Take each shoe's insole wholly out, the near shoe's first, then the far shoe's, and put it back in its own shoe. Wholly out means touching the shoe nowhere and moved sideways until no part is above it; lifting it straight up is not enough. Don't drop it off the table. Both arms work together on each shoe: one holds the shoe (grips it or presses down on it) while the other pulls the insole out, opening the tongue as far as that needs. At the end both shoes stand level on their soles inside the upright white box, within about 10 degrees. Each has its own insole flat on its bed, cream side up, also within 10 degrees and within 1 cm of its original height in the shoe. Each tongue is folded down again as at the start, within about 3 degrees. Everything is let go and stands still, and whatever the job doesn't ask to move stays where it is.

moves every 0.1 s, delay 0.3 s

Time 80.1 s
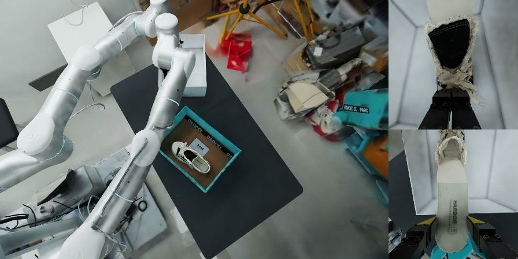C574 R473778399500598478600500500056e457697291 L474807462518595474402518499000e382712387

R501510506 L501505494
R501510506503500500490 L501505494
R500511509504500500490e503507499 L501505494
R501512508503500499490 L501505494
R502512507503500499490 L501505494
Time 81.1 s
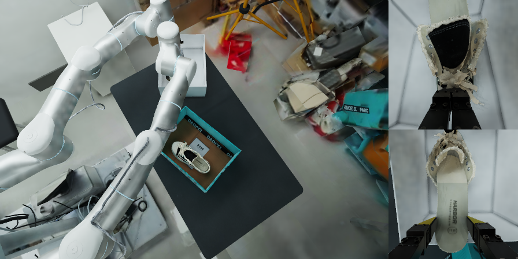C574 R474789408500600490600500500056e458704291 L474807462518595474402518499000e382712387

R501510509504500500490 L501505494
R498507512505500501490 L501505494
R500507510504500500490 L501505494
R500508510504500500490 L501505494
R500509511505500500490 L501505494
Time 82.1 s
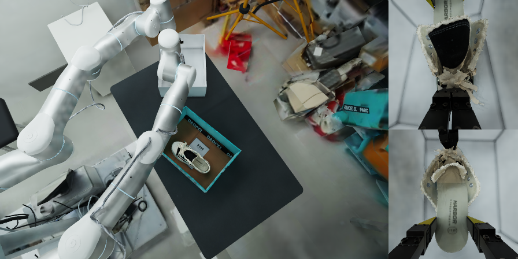C574 R474798418500600505600500500056e459711291 L474807462518595474402518499000e382712387

R501508504504499499490 L501505494
R501504502 L501505494
R501503500503500500490 L501505494
R500504501504500500490 L501505494
R501506499503499500490 L501505494
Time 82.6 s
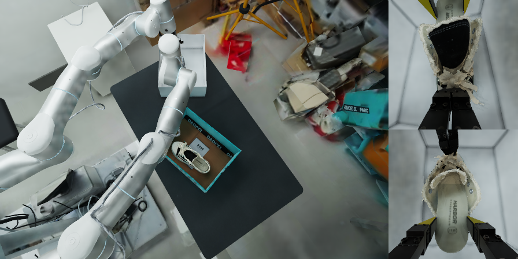C574 R474801421500599513600500500056e462713289 L474807462518595474402518499000e382712387

R501506500503500500490 L501505494
R501505500 L501505494
R501504500502500499490 L501505494
R501503501 L501505494
R501504499502499500490 L501505494
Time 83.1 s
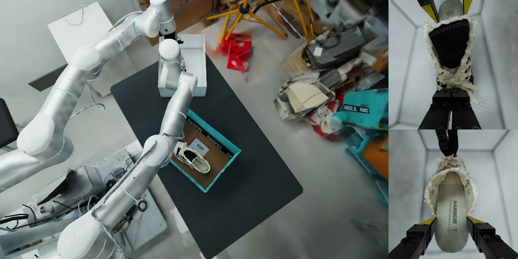C574 R474804422500598519600500500056e466715286 L474807462518595474402518499000e382712387

R500503500 L501505494
R500502499501500499514 L501505494
R499501499500500499511 L501504494
R500501499500499500509 L501504494
L501505494
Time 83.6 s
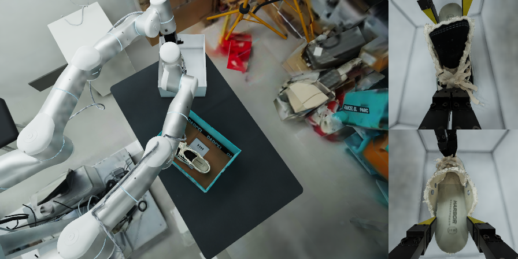C574 R474805422500598522600501499057e468716285 L474807462518595474402518499000e382712387

L501505494
L501504494
R501495499 L501504494
R501489499 L501505494
R500490500 L501505494
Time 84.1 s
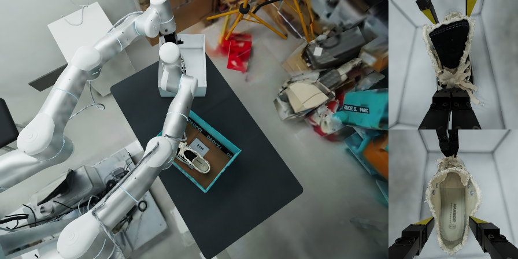C574 R474805422499598522600501500066e468716285 L474807462518595474402518499000e382712387

R500494501 L501505494
L501505494
R499498501 L501505494
R499498501 L501505494
R499498501 L501505494
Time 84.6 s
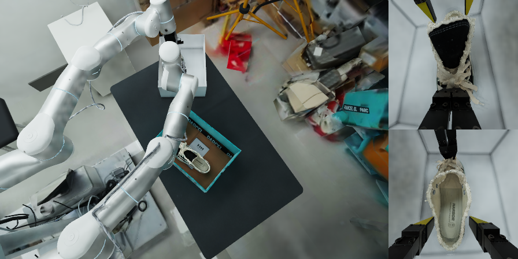C574 R474802422500598522600500500066e469715284 L474807462518595474402518499000e382712387

L501505494
L501505494
L501505494
L501505494
L501505494
L501505494
L501505494
R500500500500500500460 L501499494
R500500500500500500460 L501493494
R500500500500500500460 L501488495
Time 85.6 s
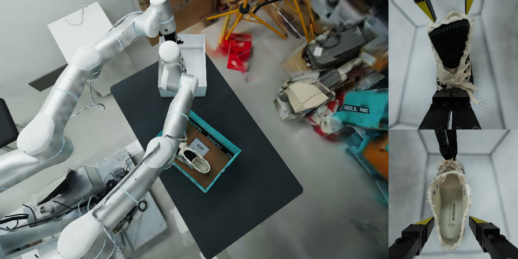C574 R474802422500598522600500500066e469714284 L474807462518595474402518499000e382711387

R500500500500500500475 L501486498
R500500500500500500488 L500489500
R500506499 L500494500
R500512498 L500497499
R500517497 L501497499
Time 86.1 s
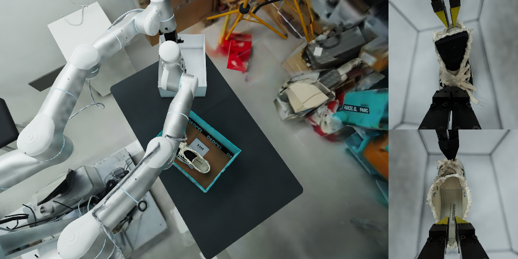C574 R474802422500598522600500500004e469715284 L474803461517595473402517500000e381709387

R500517498 L501496499
R500517498 L500496500
R500516498 L500496500
R500516497 L500497500
R500515498 L500497500
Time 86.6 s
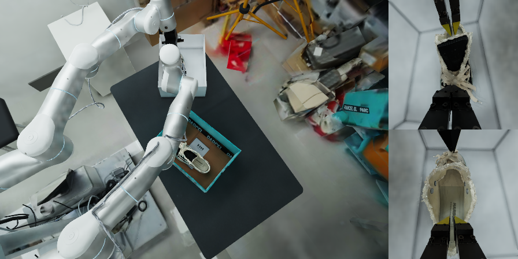C574 R474808421500598522600500500004e468717284 L474801461517595473402517500000e381708387

R500504497502500500500 L500497499
R500492497504501500500 L500496499
R502486495504500499500 L500496499
R503486494504499499500 L500497499
R500487494504499500500 L500497498
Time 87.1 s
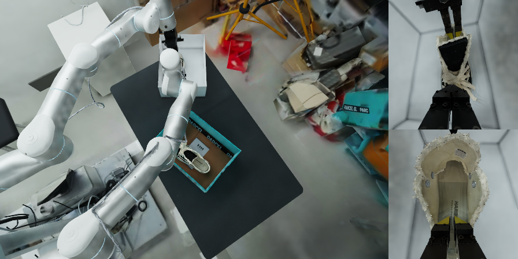C574 R473811421500597525600501499004e470718283 L474800461517595473402517500000e381707387

R500488493504500500500 L500497498
R501489494504500500500 L500497499
R501491494 L501497499
R501491493502499500500 L501494497
R500488493503500500500 L500491496
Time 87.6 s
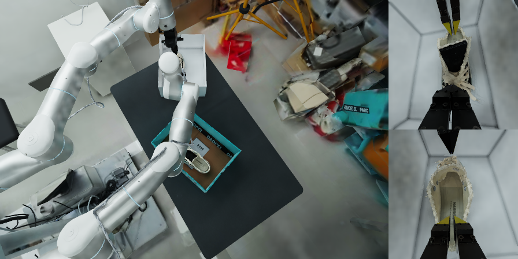C574 R474804419500595533600500499004e478713277 L474798461517595473402517500000e380705387

R501487492503500500500 L500490496
R501488491503499499500 L500490496
R501488491503500500500 L501490495
R500488491503500500500 L501490495
R501487492503500500500 L501491495
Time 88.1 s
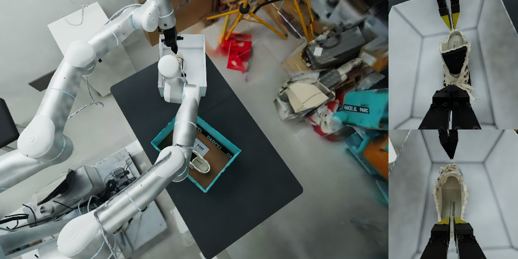C574 R474798417500593537600500499004e484709272 L474794459517595473401517500000e378703388

R500493494 L501494497
R500497497 L500498499
hold
hold
hold
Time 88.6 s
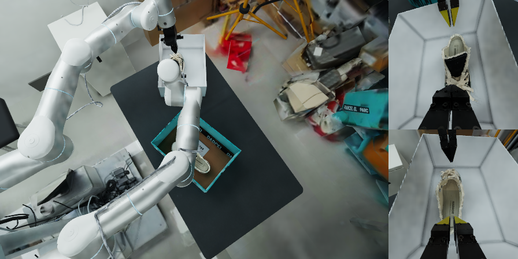C574 R474793414500591541600500500004e488706268 L474791458517595473402517500000e377700388

R500495496500500500540 L501500495499500502500
R500490492500500500540 L500500490499500504500
R501488491500500500540 L501500489500501505500
R501488490500500499540 L501501488501501505500
R499488490500500499527 L502502488500501505500
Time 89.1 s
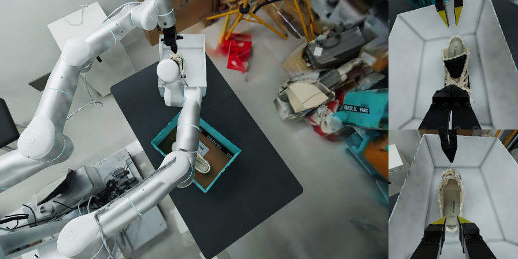C574 R474792413500591541600501499038e489705266 L474791457515595472401515499000e377699388

R498492493500499500510 L501502491500501503500
R500492493 L501502492500500503500
R500491491 L499501490500500505500
R500488490 L499501488500501506500
R500488490 L502501486500501506500
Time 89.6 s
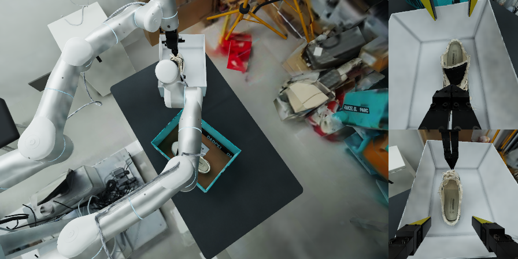C574 R474787409500591541600500500077e492701262 L474791452508596472400508500000e379696387

R500490491 L502502487500501505500
R500493495 L501505488
R500496498 L500509488
R500497499 L499511487
R500496499 L498510487
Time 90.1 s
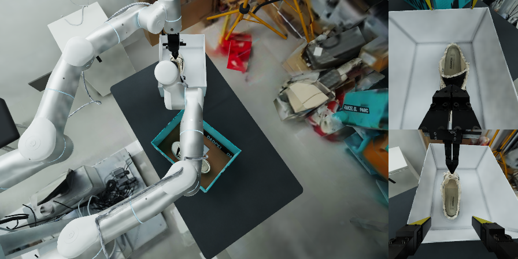C574 R474782405500591541600500500077e495699258 L474791446500596472400500500000e380694386

R500496500 L499510487
R500496500 L499511486
R500496500 L499511487
R500495499 L499512488
R500493499 L499513490
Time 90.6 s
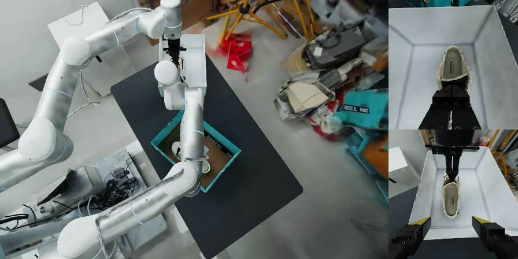C574 R474781404500591540600500500077e495698257 L474796441500596473400500500000e378694387

R500489499 L499511494
R500485498 L499508497
R500482499 L499506499
R500482499 L500505499
R499487499 L500505499
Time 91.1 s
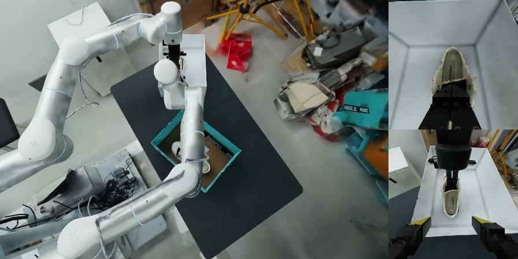C574 R474778403500592540600500500077e496697256 L474800437500596472400500501000e376695387

R499491499 L499498500
R500493499 L499492502
R500492500 L500488503
R500491500 L501486503
R500492500 L500486504
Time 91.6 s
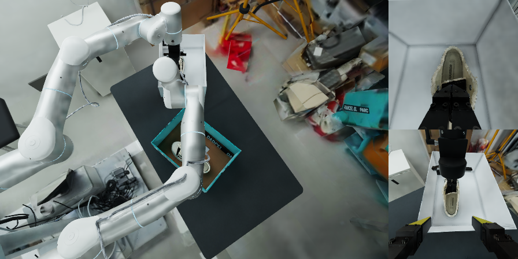C574 R474773402500592540600500500077e497696254 L473800437499596472400500501000e376695387

R500493500 L500487504
R500494499 L500489504
R500494499 L500490504
R500494500 L500491504
R500495500 L500493503
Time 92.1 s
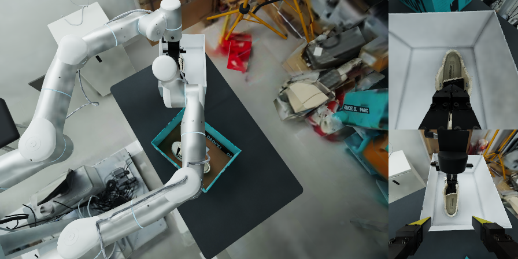C574 R474770402500591540600500500077e497696254 L474794438499596472400500501000e376691387

R500497500 L500493503501500499540
L499493503500500500540
L499494503500500500540
L501495503500500500540
L502495502500500500540
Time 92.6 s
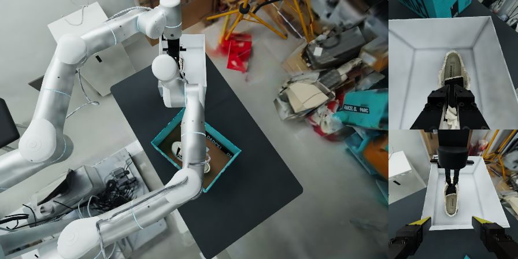C574 R474768402500591541600500500077e497695253 L473790439500596472400500501030e376690387

L501495503501500500525
L501495502501500500509
L501496501
L500497501
L500497501
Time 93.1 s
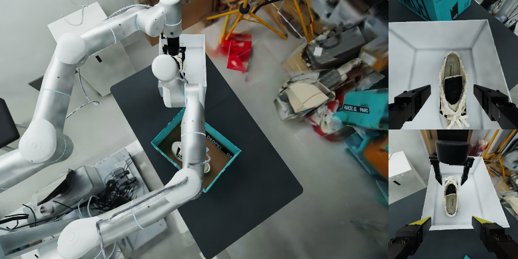C574 R474768402500591541600500500077e497695253 L473788440500596473400500501084e376689386

L500497501
L500496501
L500496502
L500497502
L500497502
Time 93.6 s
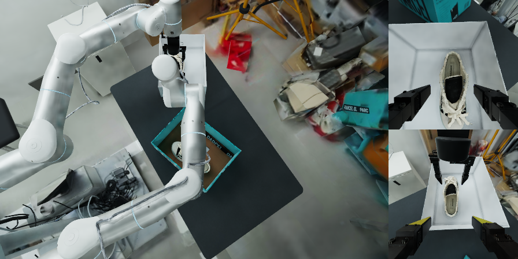C574 R474768402500591541600500500077e497695253 L474787440499596473400500501084e376688386

L500496502
L500496502
L500497502
L500497502
L500498502
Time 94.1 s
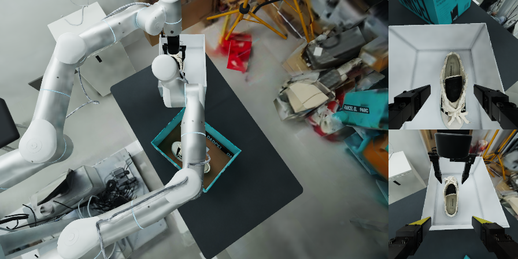C574 R474768402500591541600500500077e497695253 L474786440499596473400500500084e376687386

L500498502
L500499502
hold
hold
hold
hold
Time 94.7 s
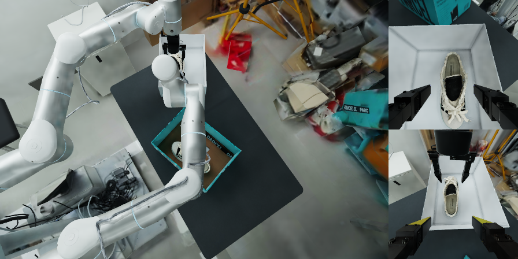C574 R474768402500591541600500500077e497695253 L473785441500596473400500500084e376686386

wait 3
L487487511e495494499
L456451536500500501500e487477497
L421404562501497502500e477458491
L441425554503494500500e481470494
L440412547503495497500e481467490
L436401524499501498500e484462486
